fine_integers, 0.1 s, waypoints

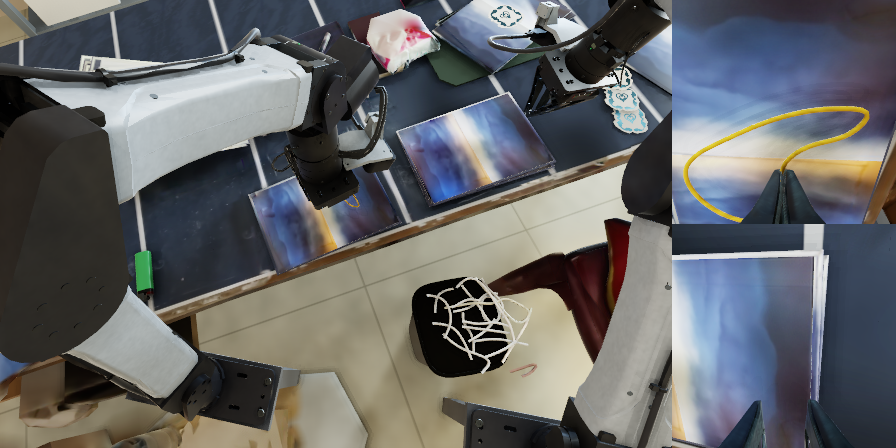R 484 -201 56, -2 30 -95, 48 -83 -27, 22. L 292 103 52, -1 0 -100, -80 -60 0, 2. Camera 58 1 562, 34 15 -93, 17 -98 -9
48434,-20075,5621,-27526,-7073,-725,2201,29246,10303,5170,-28049,14121,131,175

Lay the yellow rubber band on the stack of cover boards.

48408,-20047,5561,-27531,-7054,-792,2122,30492,11142,6421,-28914,12302,-175,0
